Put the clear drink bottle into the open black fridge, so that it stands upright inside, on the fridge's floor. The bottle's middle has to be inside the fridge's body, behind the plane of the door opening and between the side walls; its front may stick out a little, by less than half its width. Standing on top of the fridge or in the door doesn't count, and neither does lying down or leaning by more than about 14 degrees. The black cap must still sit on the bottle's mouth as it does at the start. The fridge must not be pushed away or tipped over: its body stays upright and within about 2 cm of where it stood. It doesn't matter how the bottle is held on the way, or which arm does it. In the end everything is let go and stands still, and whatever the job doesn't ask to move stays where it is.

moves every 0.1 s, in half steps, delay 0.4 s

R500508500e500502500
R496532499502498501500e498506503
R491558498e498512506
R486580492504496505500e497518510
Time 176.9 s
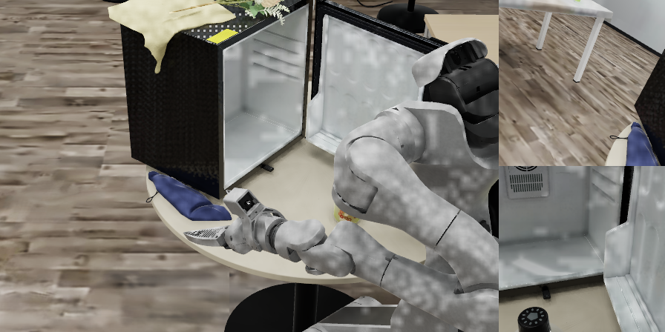C535 R590770666448541575582499558119e667725525 L481767585441537572565469570119e595724468

R482590484505494504500e497520510
R481592473505492504500e496520512
R480582467505492504500e496520512
R482566468503492502500e497516510
R487540477503494502500e500512507
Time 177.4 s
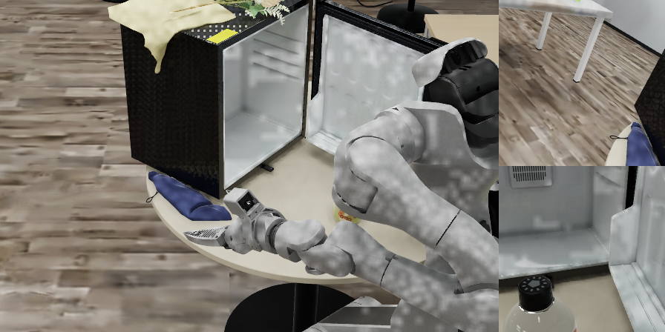C535 R589783665446539574581500559119e667727526 L481767585441537572565469570119e595724468

R493516490e499506504
R495502496
R496498499
R496498499
R496498499
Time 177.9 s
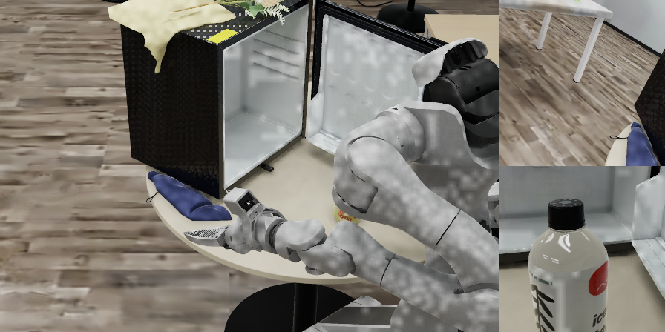C535 R586799659441535573578500563119e666731528 L481767585441537572565469570119e595724468

R496498499
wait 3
R478510519500500500492
R458520538500500500492
R468518536
R469516537
R468520536
R466518537
R482512524
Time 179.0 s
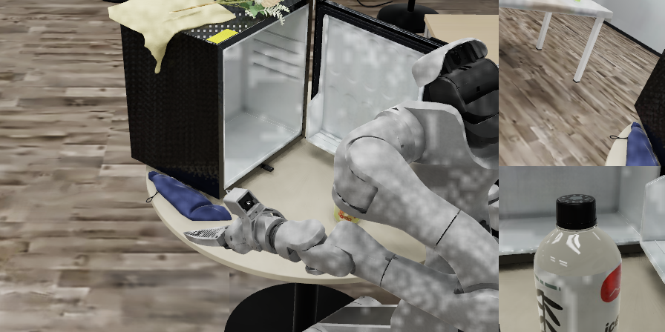C535 R580801662440535572577500564110e663736531 L481767585441537572565469570119e595724468

R487510520
R487514517
R485512519
R488510516
R493510512
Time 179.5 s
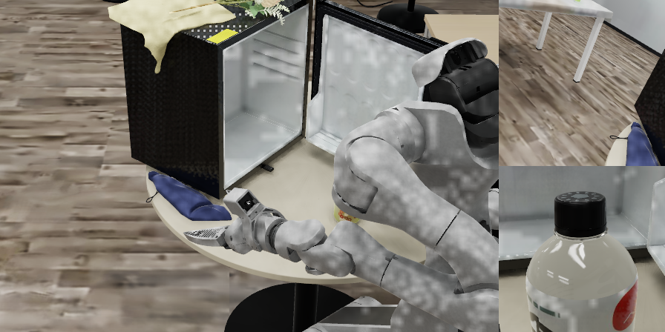C535 R573804669440534572577500564110e659744537 L481767585441537572565469570119e595724468

R495510509
R495510509
R495508509
R495508509
R497508508
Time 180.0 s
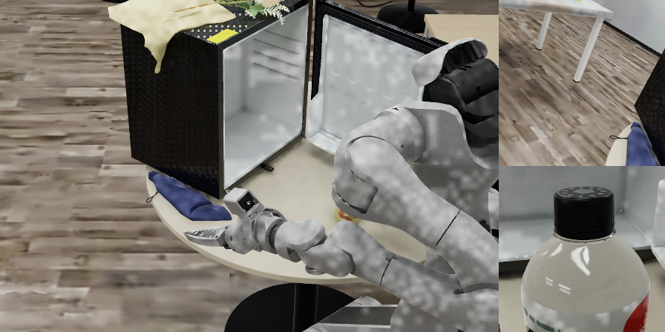C535 R569805672440534572577500564110e657747539 L481767585441537572565469570119e595724468

R501508506
R502506504
R503506502
R504506501
R504506501
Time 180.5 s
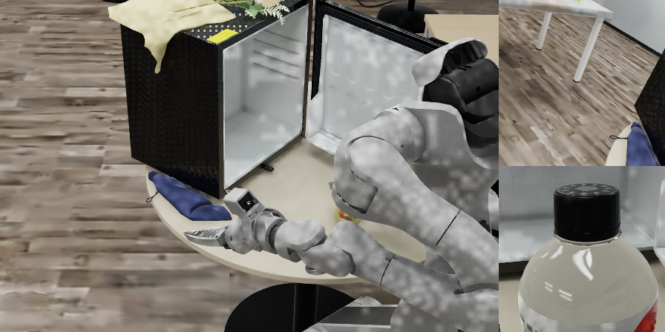C535 R567806674440534572577500564110e655749541 L481767585441537572565469570119e595724468

R504504501
R504504501
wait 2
R503502500498500499460
R502500501498500499460
R500498500500500500460
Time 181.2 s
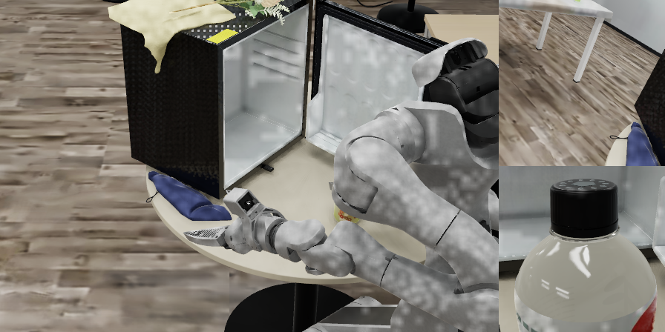C535 R568807674440535572577500564110e655749541 L481767585441537572565469570119e595724468

R500498500500500500460
R500498500500500500460
R500498500500500500460
R499480502
R498460503
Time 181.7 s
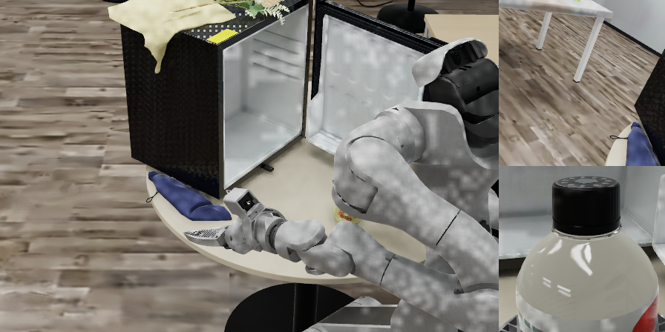C535 R568807674440535572577500564080e655749541 L481767585441537572565469570119e595724468

R483438512
R469428521
R452426533
R447430543
R465456529
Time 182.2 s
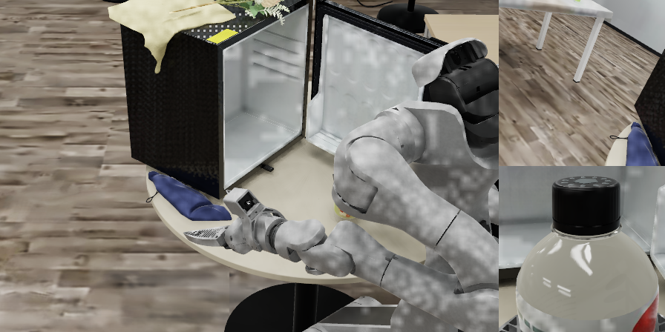C535 R567802675441535572577500564080e655749541 L481767585441537572565469570119e595724468

R485478513
R496496502
R497496500
R499496502
hold
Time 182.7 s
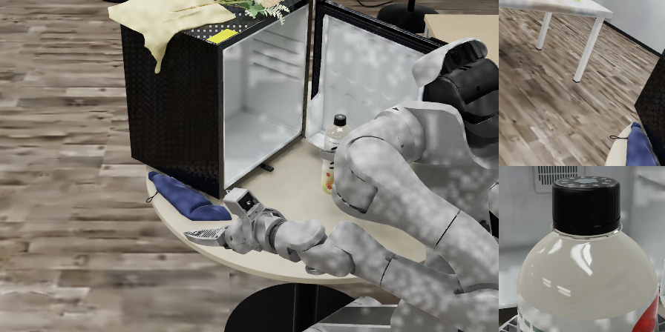C535 R559789681440536572577500564080e651753546 L481767585441537572565469570119e595724468

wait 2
R475500519
R451500538500498500490
R448496541
R447494543502496501490
R442498546502494501490
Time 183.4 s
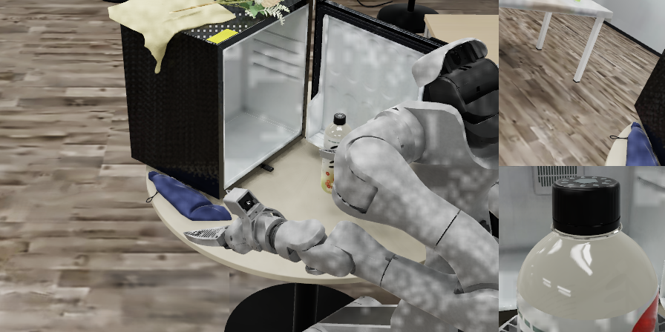C535 R558788682441536572577500564080e649754547 L481767585441537572565469570119e595724468

R438496548502494501490
R458494531
R457494530500494500490
R449500537500494500490
R439496546500494500490
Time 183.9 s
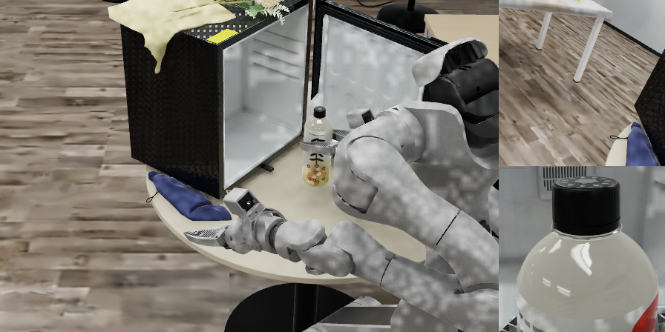C535 R545789692439535571576500566080e640761559 L481767585441537572565469570119e595724468

R458496528
R457494530502494501490
R448500538500494500490
R438494548502494501490
R458492528
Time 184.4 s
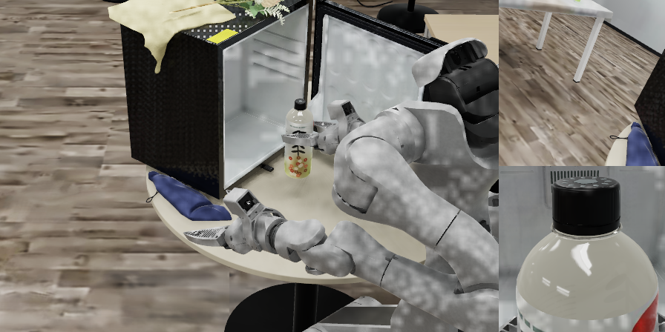C535 R534788701436536568573500568080e632765571 L481767585441537572565469570119e595724468

R458492528500494503490
R445496536499494502490
R438494548502494501490
R458492531
R458492531
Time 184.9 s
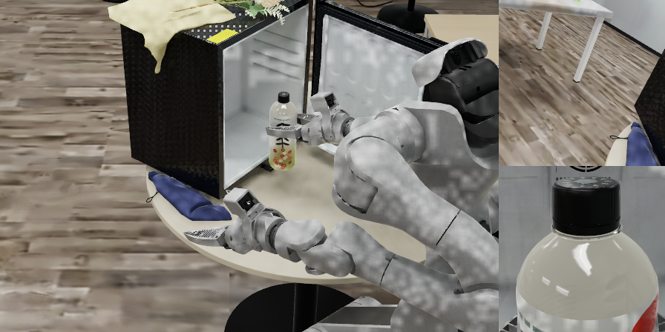C535 R524789710434536566571499571080e624766582 L481767585441537572565469570119e595724468

R446496537
R436494547499496502490
R460490532
R458490531
R454498537
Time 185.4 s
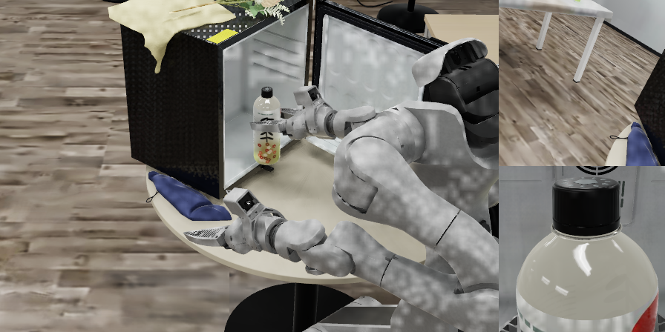C535 R512790718432536564569499573080e616765593 L481767585441537572565469570119e595724468

R451494538
R459492534
R474492518
R480500513
R484510511
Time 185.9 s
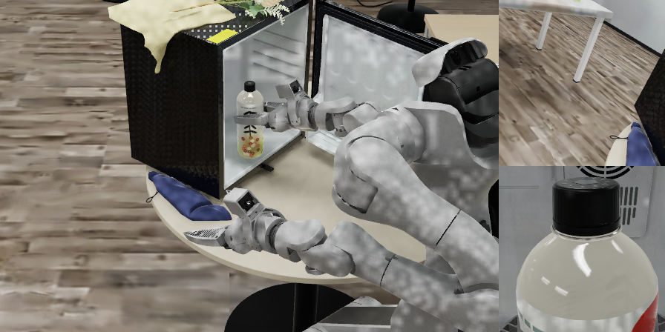C535 R501790728432536563568499574080e607761603 L481767585441537572565469570119e595724468

R484512511
R488506509
R492506504
R496506502
R497508500
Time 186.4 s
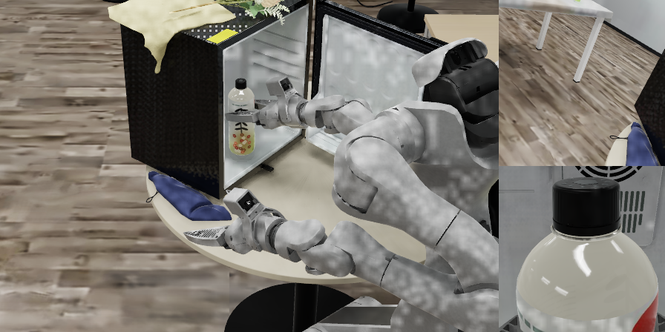C535 R496792732431536563568499574080e603758608 L481767585441537572565469570119e595724468

R496508502
R496508502
R496508502
R497504500
hold
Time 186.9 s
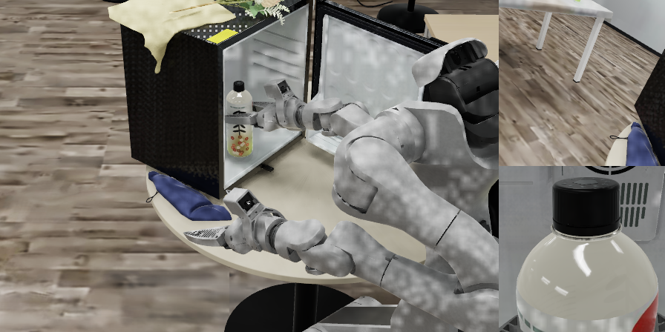C535 R495794733431536563567499574080e602757609 L481767585441537572565469570119e595724468

hold
hold
hold
hold
hold
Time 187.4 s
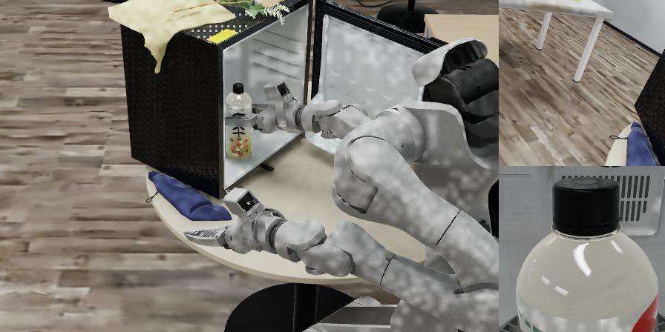C535 R495795733431536563567499574080e601757609 L481767585441537572565469570119e595724468

hold
R502504501
R502508501
R502512501
R502514501
R500500500
R500500500500500500490
hold
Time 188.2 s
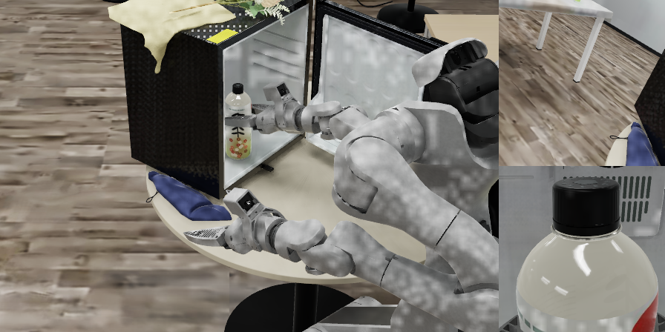C535 R494796733431535563567500574080e601757609 L481767585441537572565469570119e595724468

hold
hold
R503502500500500500540
R503502500500500500540
R504500498500500500537
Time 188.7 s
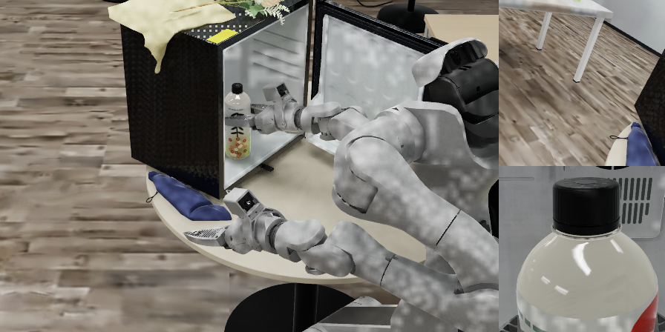C535 R494795733431534563567500574080e601757610 L481767585441537572565469570119e595724468

R504498498500500500511
R518488486
R530478475
R551464456
R567452443
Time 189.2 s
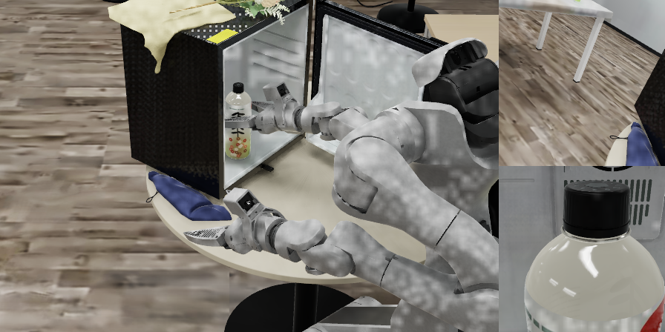C535 R494795733431534563567500574118e602757609 L481767585441537572565469570119e595724468

R577448436
R577450436
R570456442
R563460448
R539480469
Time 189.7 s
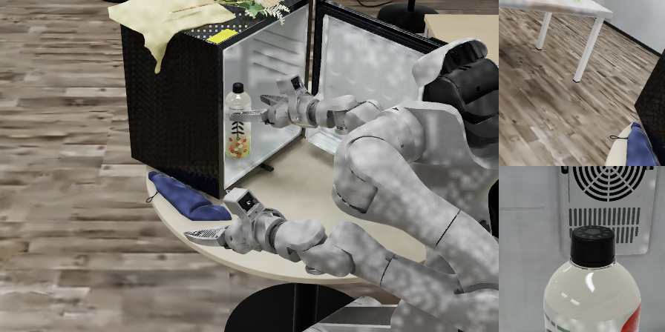C535 R504784724430533563567500574119e609762600 L481767585441537572565469570119e595724468

R517500491
R506506499
R504504501
R504504501
R503504500
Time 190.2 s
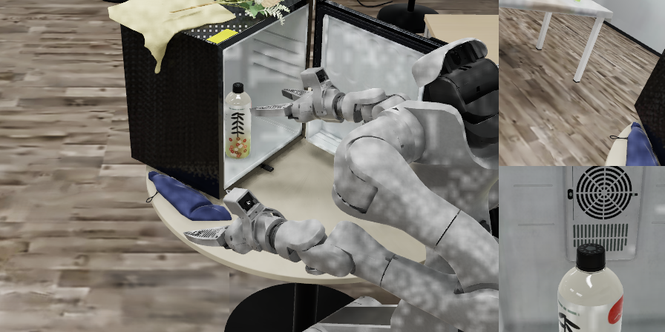C535 R516773713430534563567500574119e619766591 L481767585441537572565469570119e595724468

hold
hold
hold
hold
hold
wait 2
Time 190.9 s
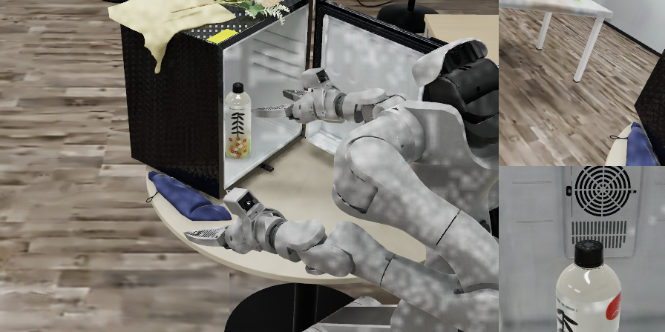C535 R517774713431534563567500574119e619766591 L481767585441537572565469570119e595724468

hold
hold
hold
hold
hold
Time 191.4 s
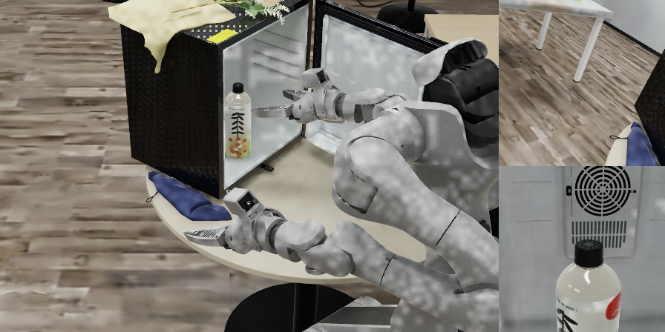C535 R517774713431534563567500574119e619766591 L481767585441537572565469570119e595724468

hold
hold
hold
hold
hold
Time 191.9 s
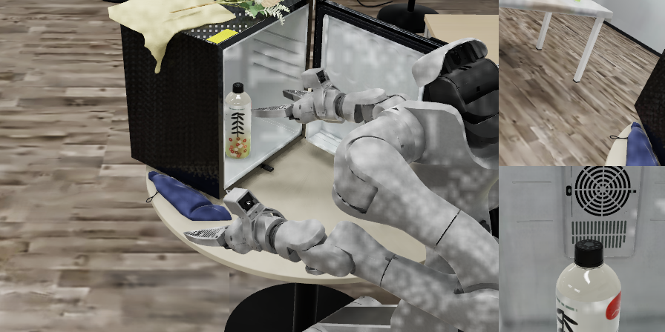C535 R517774713431534563567500574119e619766591 L481767585441537572565469570119e595724468

done
